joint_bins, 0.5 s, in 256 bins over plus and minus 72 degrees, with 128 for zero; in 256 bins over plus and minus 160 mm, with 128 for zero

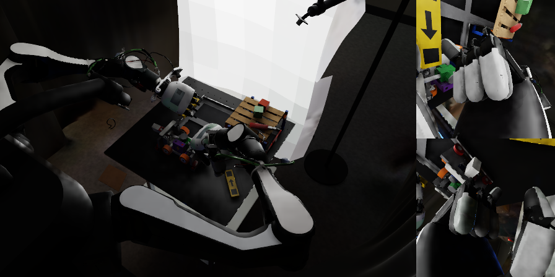R joints -13 -44 45 -133 36 43, 322 -144 90, -39 -1 -92, -38 -91 17, 39, tips 36 103 71, 37 39 76, 23 74 6, 39 72 -7, 54 70 -19. L joints 18 -66 73 105 -39 13, 477 64 90, 0 0 -100, 2 -100 0, 24, tips 36 -98 73, 36 -48 76, 19 -74 13, 34 -73 -1, 49 -73 -14. Camera -164 -429 899, 55 34 -77, 53 -85 0

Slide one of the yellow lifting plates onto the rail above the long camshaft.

128 128 128 128 128 128 121 128 128 128 128 128 128 128 128 128 128 128 128 128 128 128 131 131 126 123 127 134 0 128 128 128 128 128 128 128 128 128 128 128 128 128 128 128
